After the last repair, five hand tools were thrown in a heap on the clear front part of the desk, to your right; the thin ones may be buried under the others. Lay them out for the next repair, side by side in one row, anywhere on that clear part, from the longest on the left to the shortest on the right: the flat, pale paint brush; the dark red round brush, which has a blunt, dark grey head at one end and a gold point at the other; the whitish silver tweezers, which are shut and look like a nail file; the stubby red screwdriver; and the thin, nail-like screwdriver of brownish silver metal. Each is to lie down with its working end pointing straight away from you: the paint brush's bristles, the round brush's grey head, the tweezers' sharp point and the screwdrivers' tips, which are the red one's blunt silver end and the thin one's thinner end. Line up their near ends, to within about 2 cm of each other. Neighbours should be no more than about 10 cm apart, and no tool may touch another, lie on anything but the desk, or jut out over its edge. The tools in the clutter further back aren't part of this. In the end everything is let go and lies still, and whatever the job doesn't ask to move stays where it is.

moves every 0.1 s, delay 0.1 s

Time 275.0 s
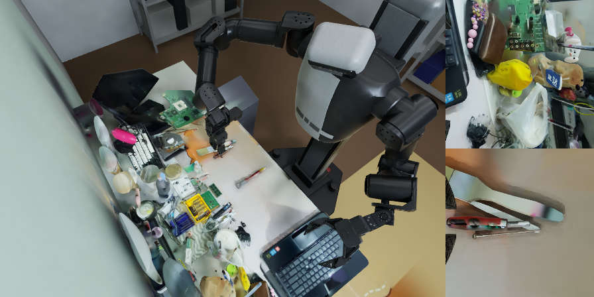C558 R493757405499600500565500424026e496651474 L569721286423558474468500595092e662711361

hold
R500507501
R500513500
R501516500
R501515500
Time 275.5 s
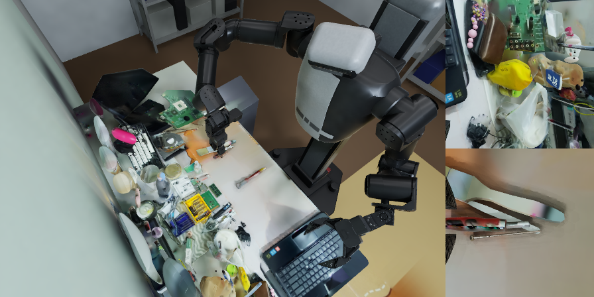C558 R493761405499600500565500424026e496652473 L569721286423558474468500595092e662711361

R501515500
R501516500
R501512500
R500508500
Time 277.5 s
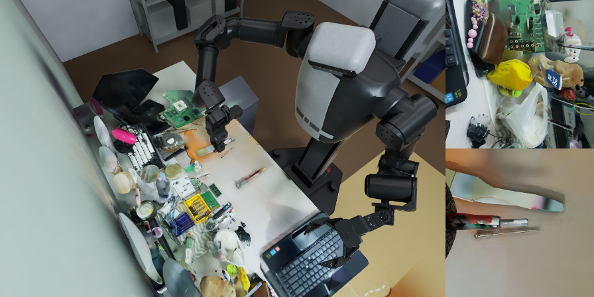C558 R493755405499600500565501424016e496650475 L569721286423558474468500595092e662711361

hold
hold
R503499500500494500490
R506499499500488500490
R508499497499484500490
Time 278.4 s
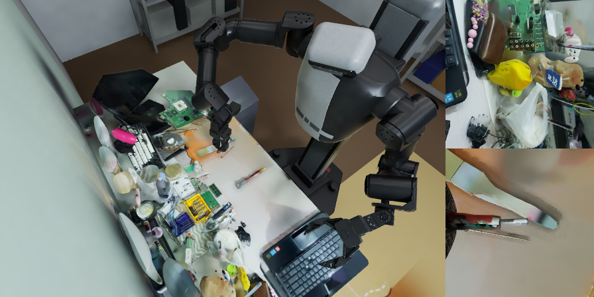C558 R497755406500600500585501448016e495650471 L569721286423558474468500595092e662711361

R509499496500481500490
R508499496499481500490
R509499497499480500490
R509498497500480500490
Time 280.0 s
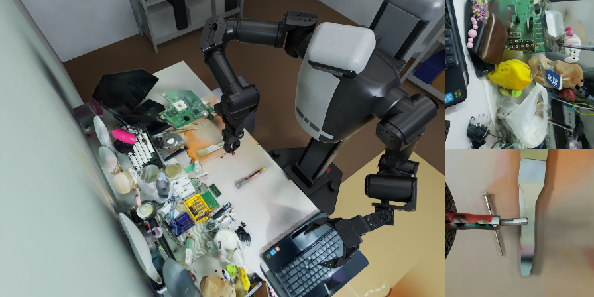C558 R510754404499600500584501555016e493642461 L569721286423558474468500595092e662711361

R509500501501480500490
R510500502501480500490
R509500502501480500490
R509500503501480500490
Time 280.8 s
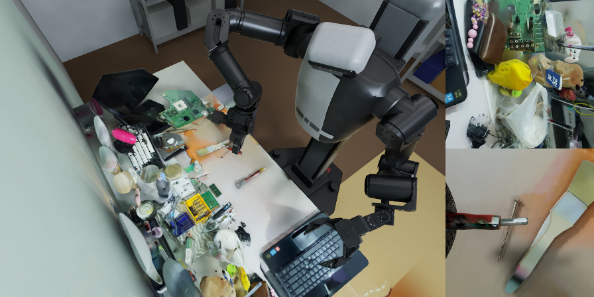C558 R517754403500600499538501592016e494629455 L569721286423558474468500595092e662711361

R509500502501480500490
R508500502501481500490
R507501502501481500490
R508501502501480500490
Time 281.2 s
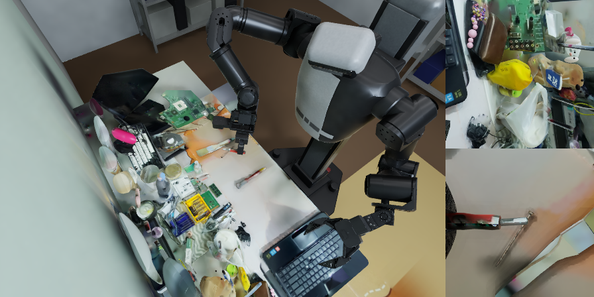C558 R521754403500600499514501599016e495624450 L569721286423558474468500595092e662711361

R507501502501480501490e508480475
R507501501501481501490e511477470
R505500501500480501490
R505501501500480501490
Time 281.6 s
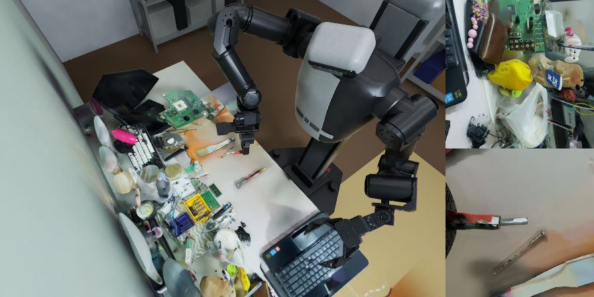C558 R525755403500600500485500599016e498617441 L569721286423558474468500595092e662711361

R506502502501481500490e515483469
R508502501501481500490e518483465
R503502500501481502490
R506503501500481501490
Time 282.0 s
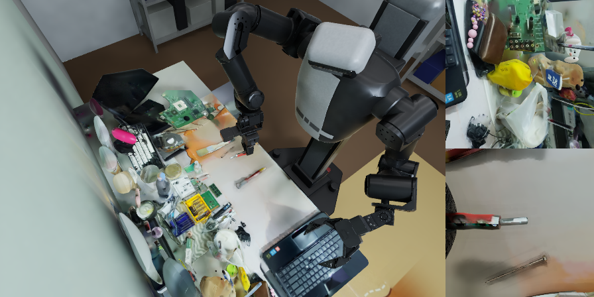C558 R528755402500600500459500591016e504612431 L569721286423558474468500595092e662711361

R507503501500481500490
R509505501501489500490e512497479
R509507500501495500490e508503482
R507512500
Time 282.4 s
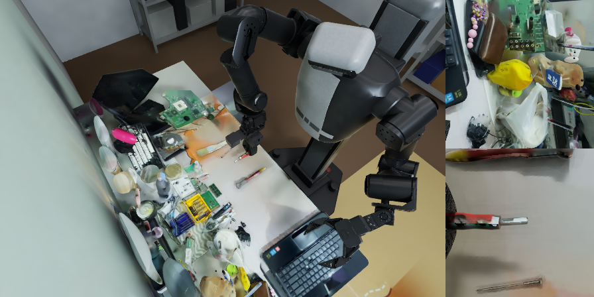C558 R530757402499600500441500581016e507611424 L569721286423558474468500595092e662711361

R505515500
R504515500
R504512501
R503509501
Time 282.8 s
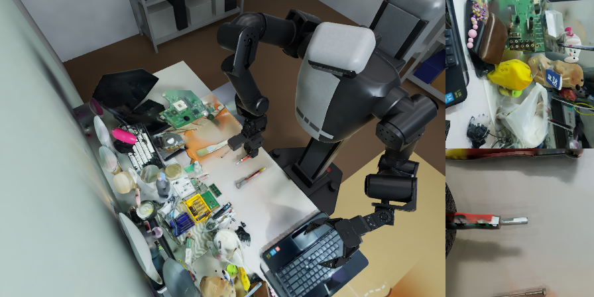C558 R532762402500600500440500580016e508615420 L569721286423558474468500595092e662711361

R502508501
R501507501
R501507501
R501506500
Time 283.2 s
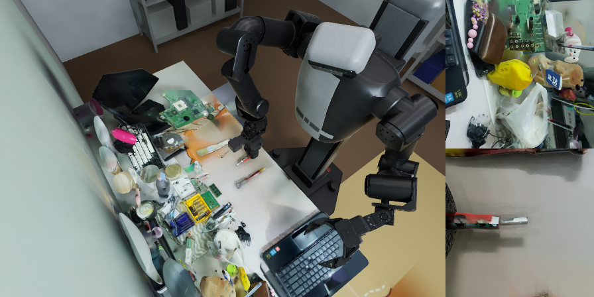C558 R532764402500600500440500580016e507618419 L569721286423558474468500595092e662711361

R501506500
R501505500
R501504501500500500514
R501502501500500500510
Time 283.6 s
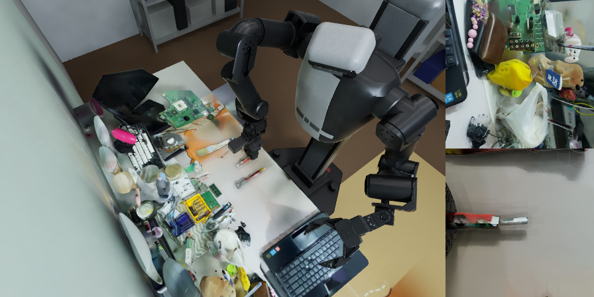C558 R532766402500600500440500580016e507620418 L569721286423558474468500595092e662711361

R501501501500500500508
hold
hold
hold
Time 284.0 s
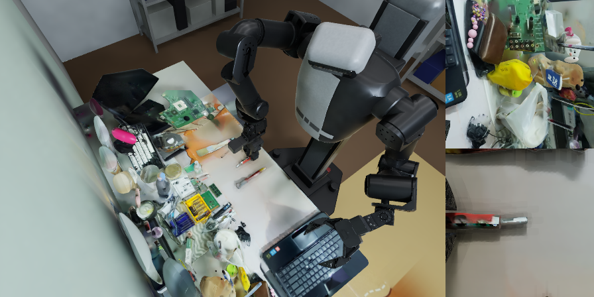C558 R532767402499600500440500580024e507620418 L569721286423558474468500595092e662711361

hold
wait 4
R500489500
R500479500
R497476498
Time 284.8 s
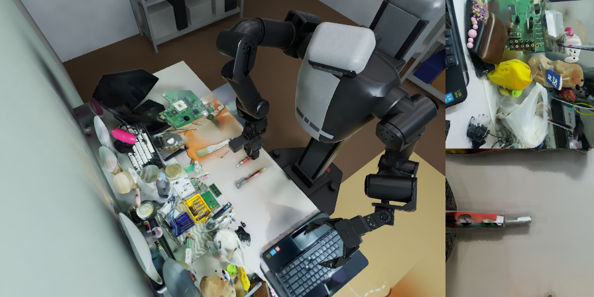C558 R533763403500600501440499580024e507617420 L569721286423558474468500595092e662711361

R495480498499502500500
R493485499499510500507
R492489500500517500507
R492492500500519500510
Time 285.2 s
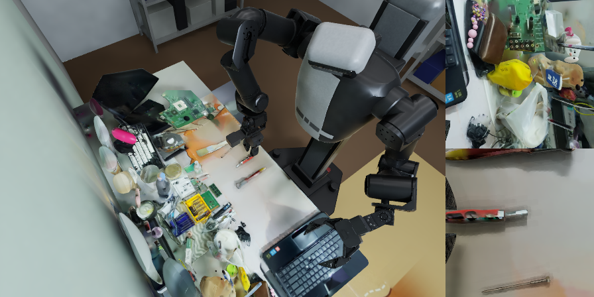C558 R531758403500600500448500585027e507612424 L569721286423558474468500595092e662711361

R491493499499519500507
R490495500499520500509
R490496500499520500507
R491497501500519500509
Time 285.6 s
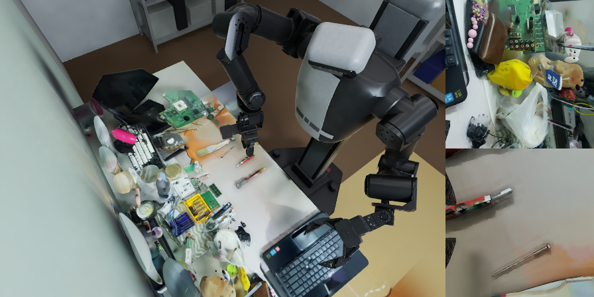C558 R526755404499600500478500597038e503612433 L569721286423558474468500595092e662711361

R491497501500519500506
R491498500499520500508
R490498500499520499506
R491499500499520499500
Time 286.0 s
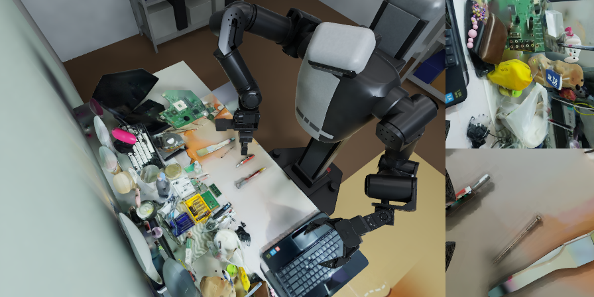C558 R523755405499600500502500600045e500614439 L569721286423558474468500595092e662711361

R489499500499520500500
R491499500499520500500
R489499499499520500500
R490500498499520499500
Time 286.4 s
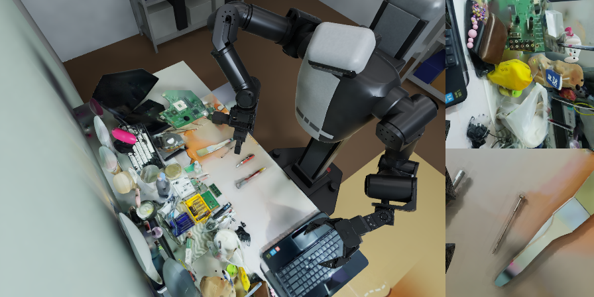C558 R518754407499600501531500595047e497618446 L569721286423558474468500595092e662711361

R489500499499520499500
R489499499499520500500
R489499499499520500500
R490499499499520500500
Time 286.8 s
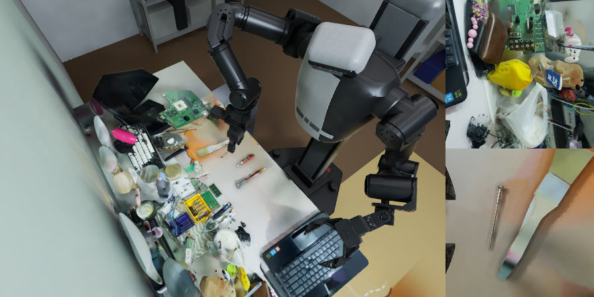C558 R514755408499600501556500583047e496622451 L569721286423558474468500595092e662711361

R489499500499520500500
R489499499499520500500
R488499499499520500500
R488499499499520500500
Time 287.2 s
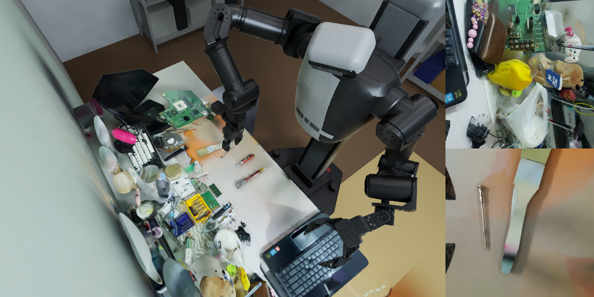C558 R510754409499600500577500563047e494626456 L569721286423558474468500595092e662711361

R488500500499520500500
R488500500499520500500
R488499500500520500500
R488499500499520500500
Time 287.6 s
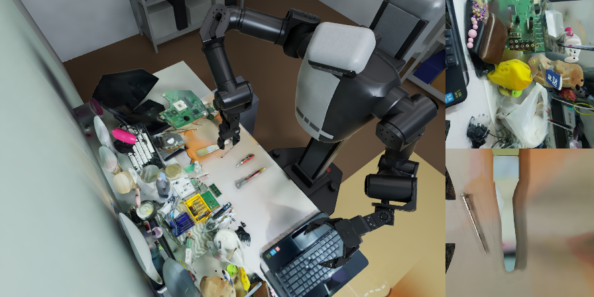C558 R505755410499600501592500539047e494629459 L569721286423558474468500595092e662711361

R487499499499520500500
R488500501499521499500
R487499500499521500500
R487499501499521500500
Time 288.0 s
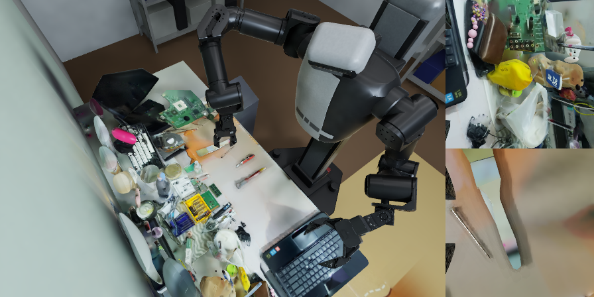C558 R501754411500600500600500507047e494631462 L569721286423558474468500595092e662711361

R487499500499520500500
R487500500500520500500
R487500501500520500500
R487500502499520500500e501508512
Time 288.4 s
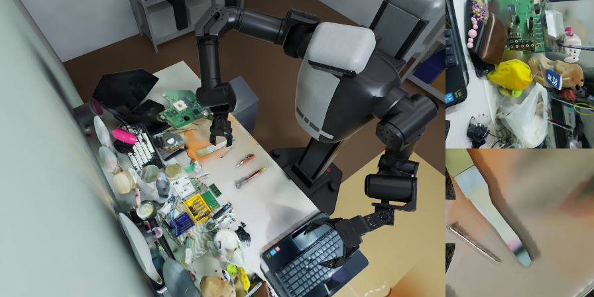C558 R496754411500600500598500479047e494633466 L569721286423558474468500595092e662711361

R487500503499521500500e501509514
R488500501499521500500
R487500501500520501500
R487501502500520500500
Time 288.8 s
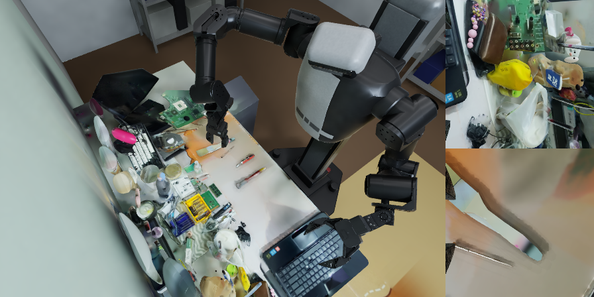C558 R492754412500600500590500455047e494635469 L569721286423558474468500595092e662711361

R488502503500521500500
R487502504500521500500
R488502504500520500500
R491502503499512500500
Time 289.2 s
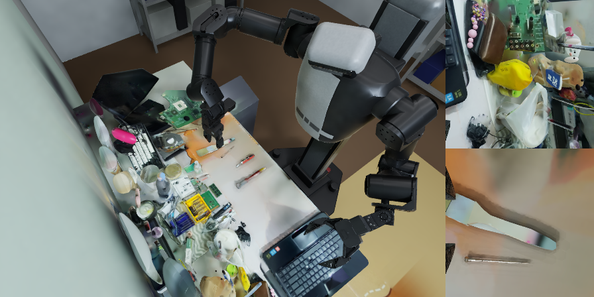C558 R488755413500600500573500432047e495636472 L569721286423558474468500595092e662711361

R494502502499510500500e502507509
R493503501500512500500
R493502500500513500500
R495501500499508500500
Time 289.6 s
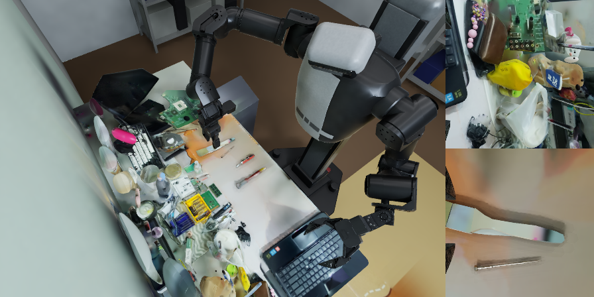C558 R485756414500600501559501419047e495639475 L569721286423558474468500595092e662711361

R497502500499506500500
R497503499499506500500
R497504499500507500500
R496504500500508500500
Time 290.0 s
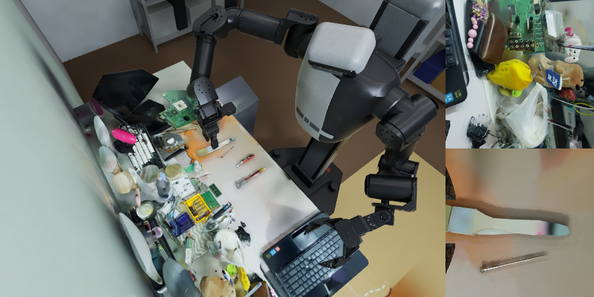C558 R484757414500600500553500415047e495639476 L569721286423558474468500595092e662711361

R497502500500505501500
R498500500
hold
hold
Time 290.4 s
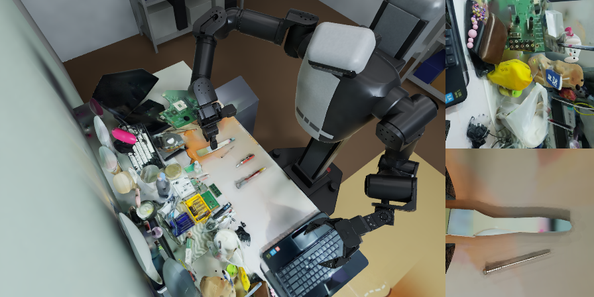C558 R484758414500600501549501413047e496640476 L569721286423558474468500595092e662711361

R498500499
hold
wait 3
R500506500
R500512500
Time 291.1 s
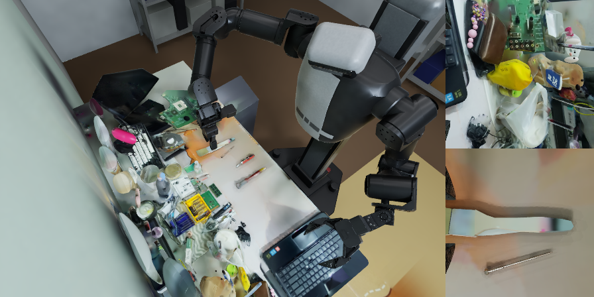C558 R483759414499600500548500412047e495641476 L569721286423558474468500595092e662711361

R502515501
R502515501
R502515502
R501515501
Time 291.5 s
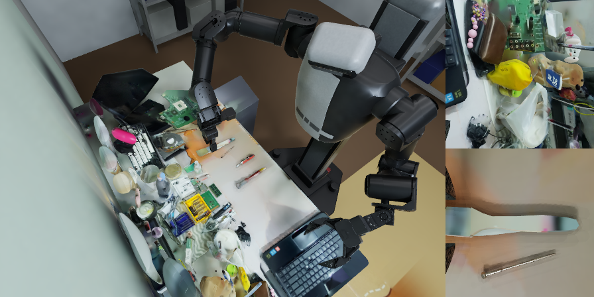C558 R483763414499600500548500412047e495643474 L569721286423558474468500595092e662711361

R501512502
R501508501
R501504501500500499460
R501502501500500499460
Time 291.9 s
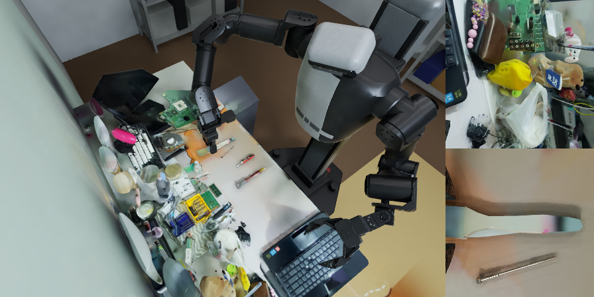C558 R483767414499600500548500412043e495644473 L569721286423558474468500595092e662711361

R501501502500500500461
R501501502500500500467
R502501501501500500467
R501501501501500500467
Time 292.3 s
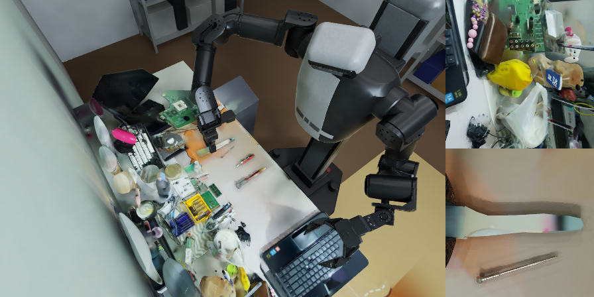C558 R483767414499600499548500412033e495644473 L569721286423558474468500595092e662711361

R501495501
R501489501
R500478500
R499471498
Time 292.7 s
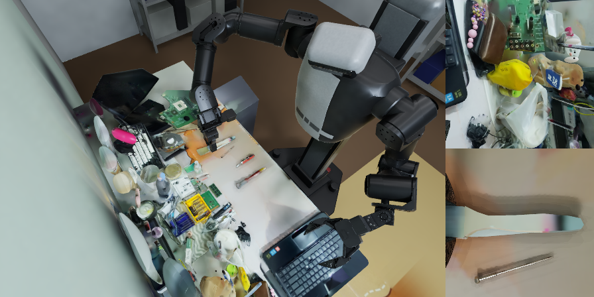C558 R484764415500600501548501412033e495643475 L569721286423558474468500595092e662711361

R497470496
R498473496e503494512
R498483497e502499509
R499493496
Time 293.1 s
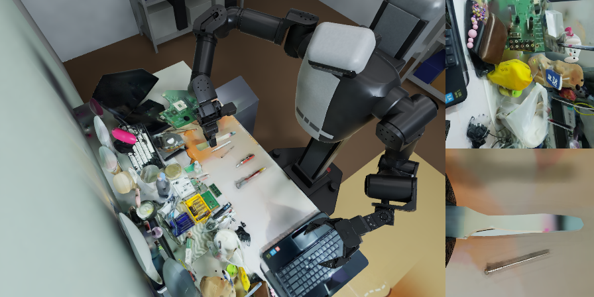C558 R483755415499600501548501412033e496640478 L569721286423558474468500595092e662711361

R500499498
hold
R500498499
R500498498
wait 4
R506500492500499500490
R513500484
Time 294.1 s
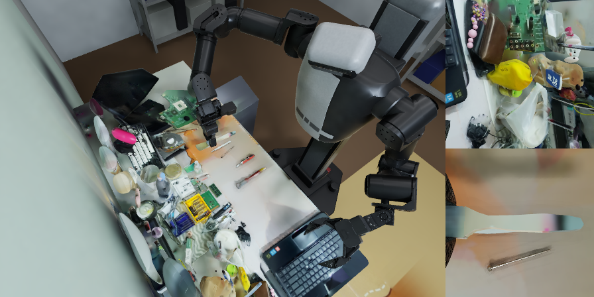C558 R484754413499600500548501412033e496640477 L569721286423558474468500595092e662711361

R522500476500497499490
R525501473500497499490
R521501477
R521501478500498500490
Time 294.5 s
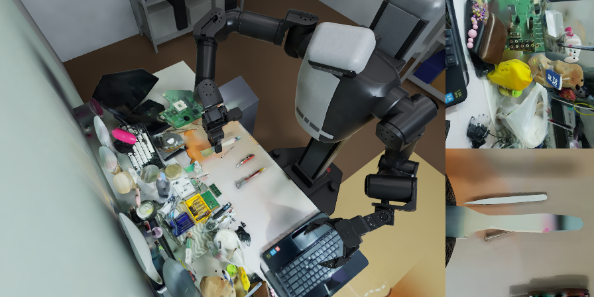C558 R491754404500600500550500413033e495641472 L569721286423558474468500595092e662711361

R523501475500498500490
R524501474500497499490e498511483
R523501475e499512483
R525502473499498500490
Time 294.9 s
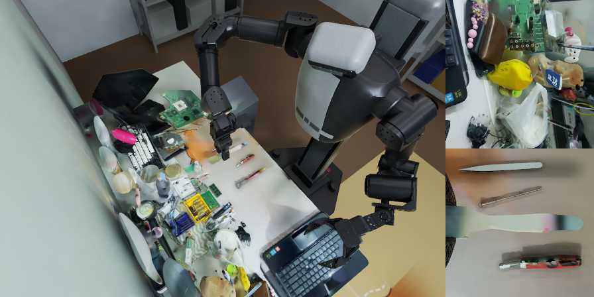C558 R499754395499600500552501415033e494643465 L569721286423558474468500595092e662711361

R524501474
R524501475500497499490
R524501473
R522501475500498500490
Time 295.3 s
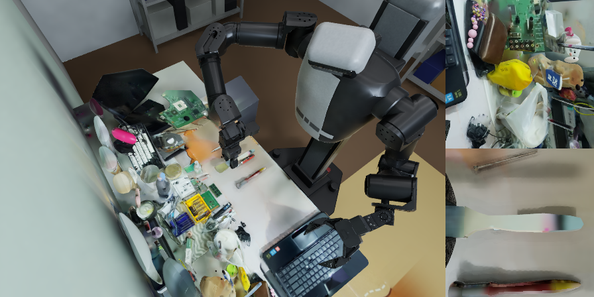C558 R508754384500600500555500416033e494646456 L569721286423558474468500595092e662711361

R522501475
R524501473500498500490e504513475
R523501474e505514477
R523502475500498499490
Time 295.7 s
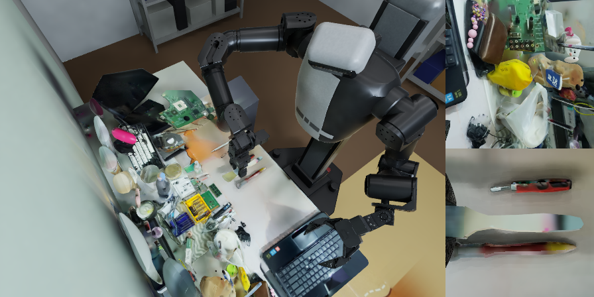C558 R517754374499600500557500418033e495649446 L569721286423558474468500595092e662711361

R524502473500498499490
R522501474500498500490
R522507476
R520511477500499500490
